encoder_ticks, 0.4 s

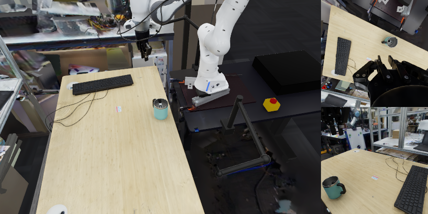R joints 6 -27 -7 -146 -1 118 -25, 390 -1 382, -4 4 -100, -39 92 5, 31. Camera 504 1049 1050, -13 -69 -71, -98 19 0
2120,1739,1964,391,2037,3394,1768,31

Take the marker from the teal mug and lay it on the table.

2179,1749,1999,315,1980,3466,1647,31
